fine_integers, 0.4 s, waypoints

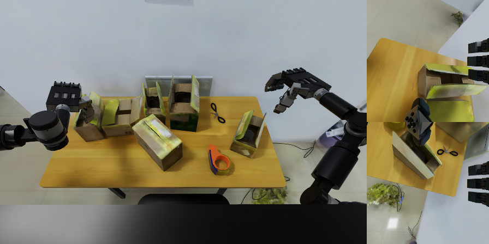R 568 -424 273, -17 7 -98, -90 40 19, 114, tips -111 -40 144, -162 -174 131, -136 -195 131, -109 -214 123. L 542 474 228, -20 22 -96, 57 82 7, 114, tips -109 43 144, -160 173 129, -134 194 129, -107 213 121. Base. Head 0 54. Camera 42 2 860, 58 0 -81, 0 -100 0
56849,-42438,27256,16515,-25352,-2347,11400,-11116,-4030,14419,-16173,-17398,13077,-13604,-19541,13072,-10910,-21382,12284,54221,47373,22770,-8493,-27490,-2188,11400,-10939,4307,14360,-15957,17266,12916,-13420,19443,12884,-10743,21295,12125,0,0,0,2,9483

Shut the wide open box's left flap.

56856,-42429,27256,16514,-25342,-2373,11400,-11169,-4032,14413,-16182,-17407,13070,-13568,-19499,13092,-10892,-21358,12295,54174,47262,22038,-8526,-27541,-2095,11398,-10933,4364,14338,-15913,17218,12944,-13380,19397,12909,-10698,21240,12156,0,0,-6,3,9462
